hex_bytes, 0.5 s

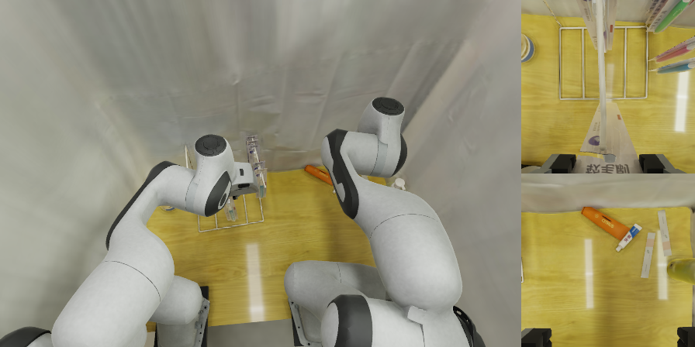R 283 780 435, 1 100 -2, 100 0 8, 78. L -110 811 356, 1 100 -1, 99 -1 16, 41. Camera 1126, 0 88 48, 100 1 0

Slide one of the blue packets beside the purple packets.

80080080080080080000080A7FA7FC800800800892
